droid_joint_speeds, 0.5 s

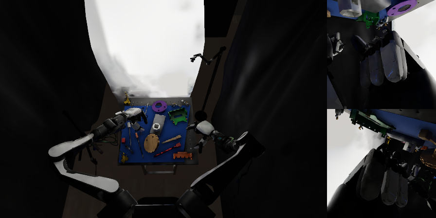R joints -74 -48 64 -5 72 -24, 367 -206 63, -25 88 -40, -91 -35 -20, 97, tips 41 137 67, 44 10 77, 27 75 4, 40 74 -11, 54 71 -26. L joints 22 -49 56 6 -2 20, 414 91 125, -34 -86 -38, 93 -36 -1, 33, tips 29 -104 72, 29 -47 75, 13 -73 13, 26 -76 -3, 41 -77 -15. Camera -139 -24 1206, 53 0 -85, 0 -100 0

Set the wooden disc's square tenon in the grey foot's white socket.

[0.00, 0.00, 0.00, 0.00, 0.00, 0.00, 0.00, 0.000, 0.000, 0.000, 0.000, 0.000, 0.000, 0.000, 0.000, 0.000, 0.000, 0.000, 0.000, 0.000, 0.000, 0.000, -0.34, -0.55, 0.28, -0.15, 0.86, 0.34, 0.68, 0.000, 0.000, 0.000, 0.000, 0.000, 0.000, 0.000, 0.000, 0.000, 0.000, 0.000, 0.000, 0.000, 0.000, 0.000]
